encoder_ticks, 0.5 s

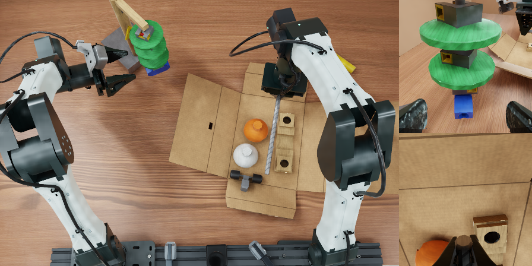R joints 13 123 104 -74 1 24, 394 -168 78, -4 -1 -100, -21 -98 2, 11. L joints 16 128 88 -39 80 79, 458 218 135, 33 -92 -19, -94 -33 -2, 58. Camera 20 2 890, 32 4 -95, -1 -100 -5
2194,3450,3230,1206,2063,2325,11,2233,3501,3050,1601,2961,2946,58

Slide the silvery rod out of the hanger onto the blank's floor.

2192,3425,3179,1258,2064,2316,0,2230,3508,3047,1611,2923,2934,58
